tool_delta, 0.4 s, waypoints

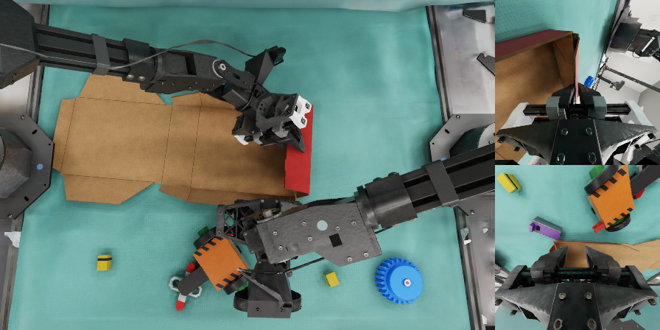R 43 582 39, 1 99 16, -100 0 3, 39. L 106 602 169, 72 59 -37, 62 -78 -2, 3. Camera 680, 2 98 21, 100 -2 0

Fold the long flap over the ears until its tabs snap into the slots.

R508511543500500500492 L504493503501500499497
